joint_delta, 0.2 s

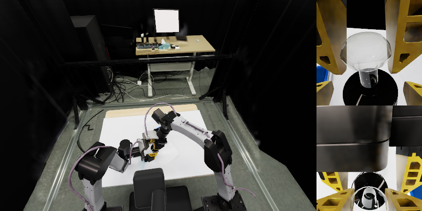R joints 38 120 104 -64 -28 -61, 303 24 134, -17 47 -87, 97 22 -7, 31. L joints -25 117 32 71 53 9, 302 28 90, 21 -97 -14, -98 -21 1, 74. Camera -49 19 865, 67 -5 -74, -9 -100 -2

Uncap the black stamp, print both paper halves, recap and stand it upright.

R501487511499501496469 L552473454490539526501
